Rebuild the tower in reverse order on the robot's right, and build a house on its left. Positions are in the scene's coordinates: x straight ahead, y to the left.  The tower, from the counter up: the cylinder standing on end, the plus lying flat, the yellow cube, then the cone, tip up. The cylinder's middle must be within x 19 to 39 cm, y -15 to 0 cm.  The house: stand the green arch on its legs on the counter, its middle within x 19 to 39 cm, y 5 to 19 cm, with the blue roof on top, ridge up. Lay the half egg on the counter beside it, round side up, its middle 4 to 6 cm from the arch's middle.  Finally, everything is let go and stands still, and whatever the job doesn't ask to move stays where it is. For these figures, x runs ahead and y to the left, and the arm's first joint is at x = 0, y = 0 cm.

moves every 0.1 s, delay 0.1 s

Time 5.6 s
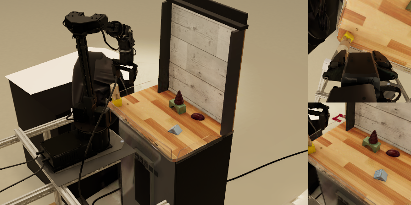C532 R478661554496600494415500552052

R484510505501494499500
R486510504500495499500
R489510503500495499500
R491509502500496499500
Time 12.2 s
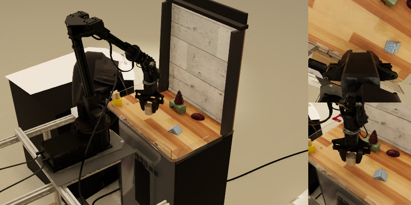C532 R500675529503600502409502542027

R507517484498500502490
R504514487
R502513489
R500509492
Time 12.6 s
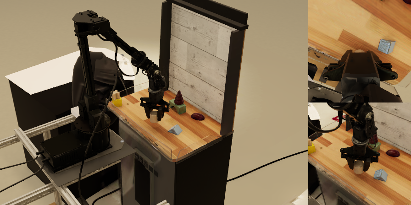C532 R504680524503600501409502542027

R498509494
R498510495
R497511495
R497511495
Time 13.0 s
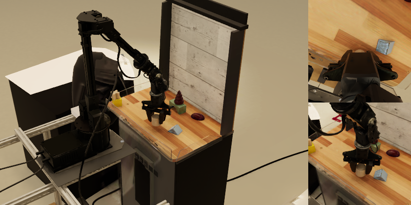C532 R505683523503600501409502542027

R497506497
R498502499
R498501499
R497502499
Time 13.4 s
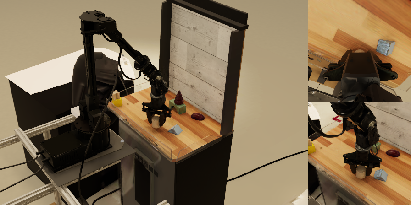C532 R505684522503600501409502542027

R496503498
R497503498
R497502498
R496503498
R496503497
R497502498
R497502498
R497503498
R497503498
R496503497
R496503497
R497502498
R498502498
R497502498
R497503498
R497503498
R496503497
R496503497
R497502498
R497502498
R497502498
R497503498
R497503498
R492507498
R488513498499499503490
R491513499
R492511497498498502490
R495508498
R495507497498498502490
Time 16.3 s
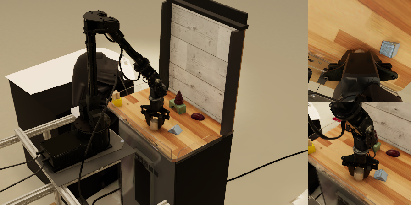C532 R504687523502600501409502542027

R495506497499498502518
R496505497499499501518
R496504497498499502514
R496504497
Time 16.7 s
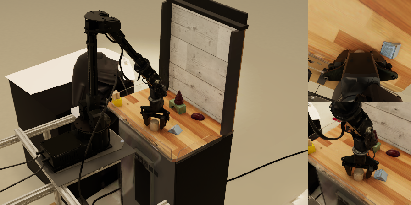C532 R504687523502600501409502541043

R496504497
R496503497
R496503498
R503486499501500499500
R508468500502501496500
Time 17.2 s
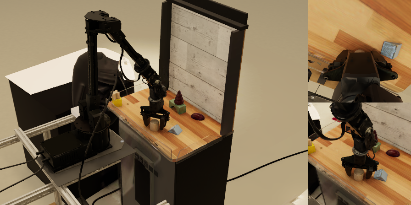C532 R503687523501600500409501541044

R493466511500506498508
R476470522498511501508
R470481526498509501505
R474488527500508499500
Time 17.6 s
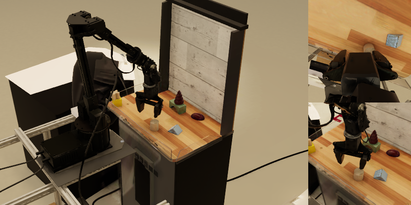C532 R498676528500600500416500554051

R475491525500508500500
R474495525498509501500
R473498525498510501500
R475500522497508501500
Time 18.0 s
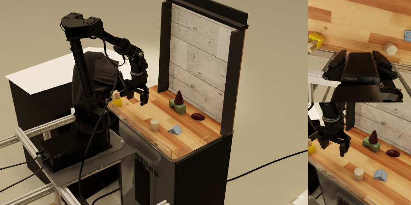C532 R489672537500600500426500567051

R476501522497508501500
R475502524498509500500
R475502523498509500500
R484503512498503500500
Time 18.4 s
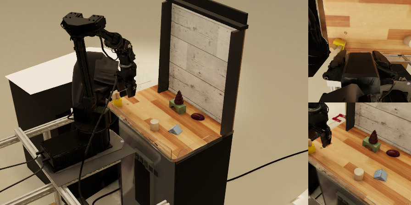C532 R480670548500600501439499579051

R487504511498502500500
R487505513499505500500
R487506513499503500500
R489506510499503499500
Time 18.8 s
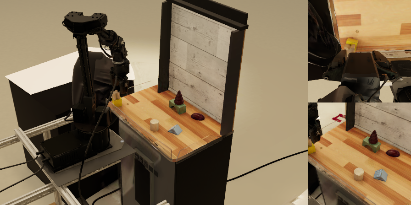C532 R473671555500600501447499585051

R491505508499502499500
R495504504
R497505504499500500500
R498507504
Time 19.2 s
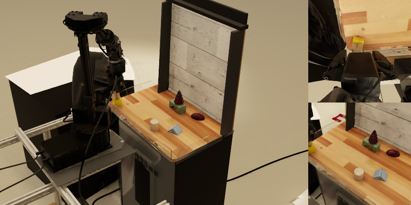C532 R470671558500600501450499587051

R497508505500501500500
R496508504
R499506499499500500500
R501503495498501500500
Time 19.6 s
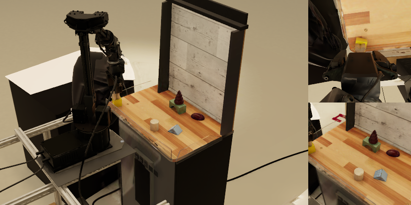C532 R469673560500600501451499587051

R501503496
R501503497
R501503497
R500503497
R500503497
R500504497
R500504497
R500503497
R501503497
R501503498
R500503498
R500503497
R501504497
R501503498
R500503497
R500504497
R500503497
R500503497
R501503498
R501504497
R500503497
R500503497
R500503498
R501504497
R501504497
R502513495498502500500
R504522494497504500500
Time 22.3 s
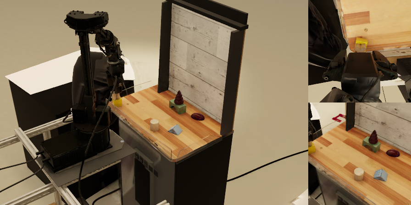C532 R469673560500600501452499588051

R502523494497502500500
R500522493497500501500
R499516495
R499512495
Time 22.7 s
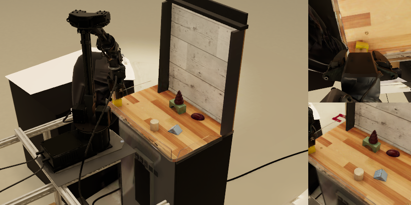C532 R469678560501600503454498589051

R499508496498499500460
R499507495498499500460
R500505495498499500463
R500505495498499500477
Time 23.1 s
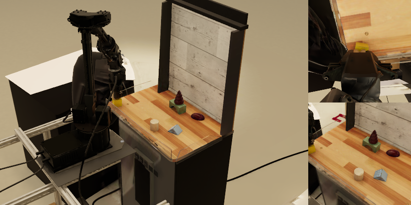C532 R469680560501600502454498589023

R500505495498500500478
R500505495498500500478
R501492500500499500490
R502479505503498499490
R509483490500495500490
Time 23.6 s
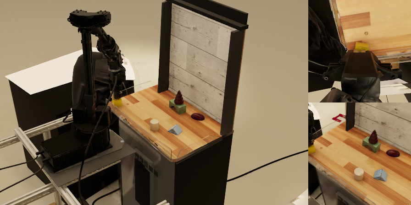C532 R469680560500600501454499589023

R515491475497493501490
R517498471495495501490
R519500470496494501490
R522499470498490501490
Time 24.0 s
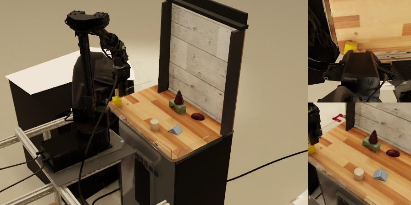C532 R475675554500600501447499585023

R524499469498491501490
R525500470499492500490
R526501470499491500490
R525501471500491500490
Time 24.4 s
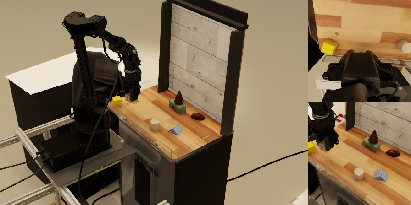C532 R485673543500600501434500575023

R525503470500491500490
R524504469499491500490
R522505472499493500490
R514504482500497500490
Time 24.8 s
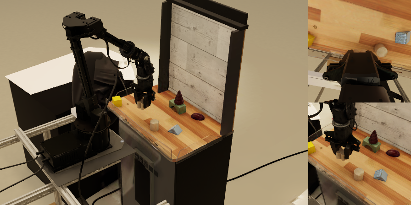C532 R494673533500600500424500564023

R510507484499497501490
R509509483498495501490
R508510483498497502490
R506509486498497502490
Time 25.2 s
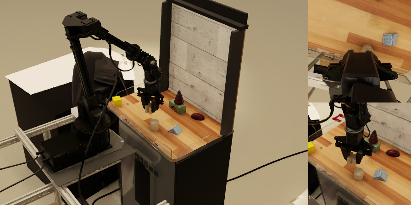C532 R501674527503600502419501559023

R505508488498498502490
R502506491498498502490
R501507493
R501509494499498501490
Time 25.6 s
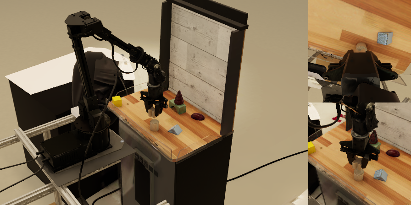C532 R503675523502600501418501557023

R501510493499497501490
R499508493499498502490
R498504496
R498501499499498501490
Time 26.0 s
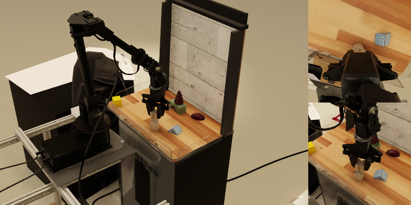C532 R504676522502600501416501555023

R498501499
R498502499
R498503498
R498503498
R498503498
R498503498
R498503498
R498503498
R498503498
R498503498
R498502498
R498502498
R499502499
hold
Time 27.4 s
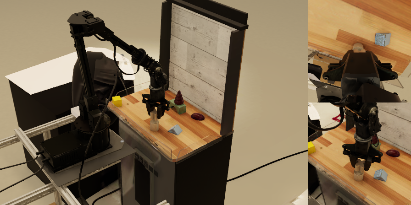C532 R504677522502600501416501555023

R499501499
R498501499
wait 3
R499501499
hold
R497506500
R494511502499501501490
R494511501
R497509501500499501490
R499506500
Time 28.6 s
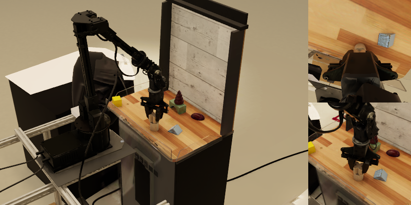C532 R503679522501600500415501553023

R498504500
R498504499500500500518
R498503499500500500518
R497503499499501501514
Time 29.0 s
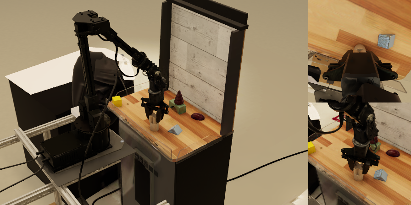C532 R503681523501600500415501553032

hold
hold
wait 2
R504484501501500498500
R510468502503500495500
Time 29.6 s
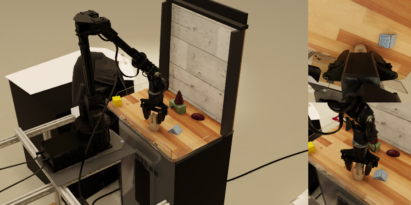C532 R503681522501600500415501553040

R501469514502505497505
R492475525500510499505
R489486522499506500500
R488493524500507499500
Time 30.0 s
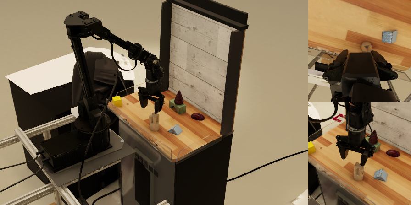C532 R500673527499600499421500561044

R485497528499511500500
R486499527499508500500
R485499527501508499500
R482501529502511498500
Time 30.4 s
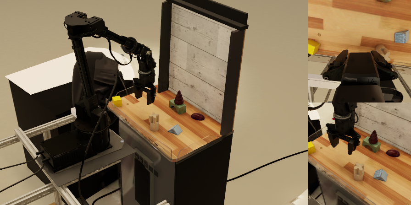C532 R495671536500600499430500571044

R486500527502508498500
R483501525502508499500
R478503526502512499500
R480503522501509499500
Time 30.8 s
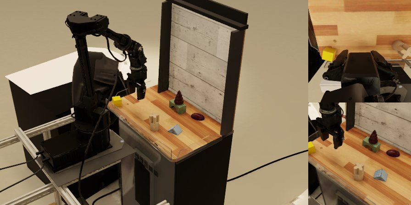C532 R487672546500600499445500584044

R479504521501508499500
R476506521502510499500
R476506519502508499500
R480507516501507500500
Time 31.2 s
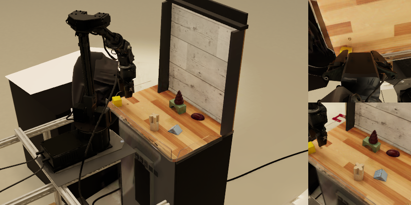C532 R477674554500600500459500591044

R484508513501505500500
R487507511502504500500
R490505510502504499500
R494505505501503499500
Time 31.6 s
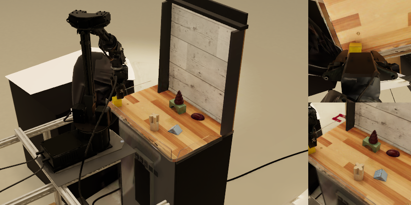C532 R471678558500600499466501594044

R496506502500502500500
R498506500
R498506499500502500500
R498503500
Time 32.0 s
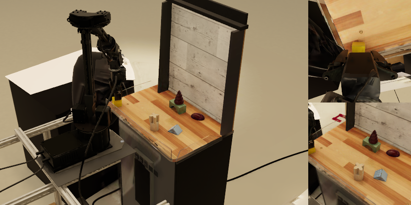C532 R470680559500600500469500595044

R500499502
R503496502
R502496502
R502498502
R501498502
R501498501
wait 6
R502510499500504501500
R503520499500508501500
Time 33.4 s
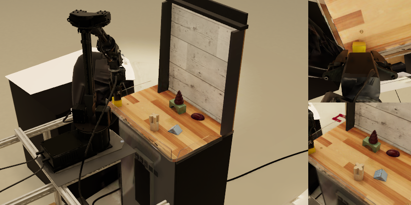C532 R469680559500600500469500595044

R502521500500505500500
R499519499500500501500
R499514498
R499510498
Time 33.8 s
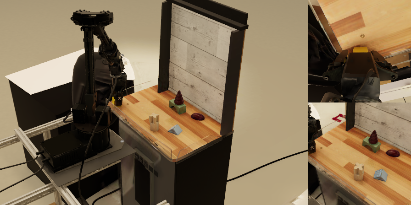C532 R470687560500600501474499597044

R499506500500500500460
R500503499500500500460
R500502500500500500471
R500502500500500500472
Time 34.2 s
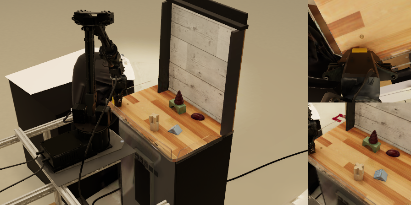C532 R470688560500600500474500597029

R500502499500500500472
R500502500500500500472
R501488506503500499490
R502475511506499498490
R509471494501495499490
R515471477497491501490
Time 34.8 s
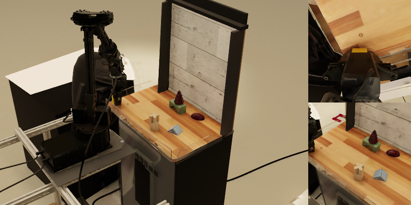C532 R470685559500600500473500596029

R521477472498491501490
R523482474501493500490
R523484474501493500490
R515490484501496500490
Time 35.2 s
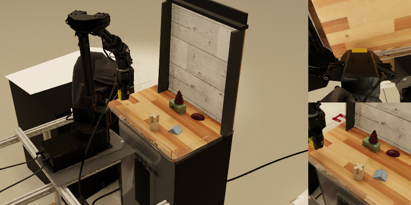C532 R478675550499600499459501591029

R515493483501496500490
R520493476500491500490
R525491472501491500490
R516494482501496500490
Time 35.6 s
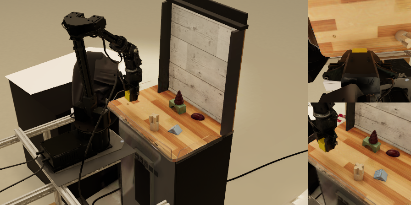C532 R484672543498600499450500587029

R516496481500497500490
R520496475500491500490
R524495472501493500490
R516497481500497500490
